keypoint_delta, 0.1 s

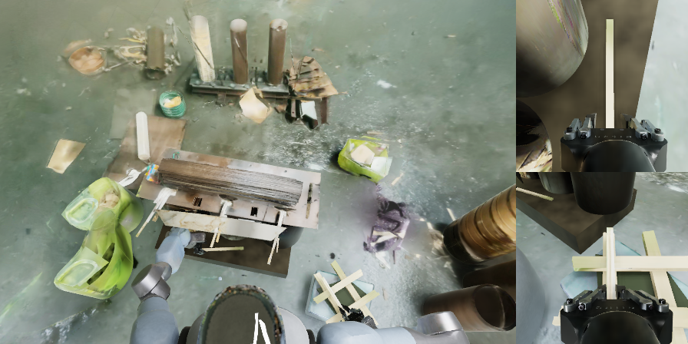R 379 1487 129, -31 77 56, 87 0 49, 14. L -284 1591 428, 25 97 8, 4 7 -100, 42. Camera 1736, 0 87 49, 100 0 0

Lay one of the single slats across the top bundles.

R501514500514501508489501494 L500500500500500504500500495
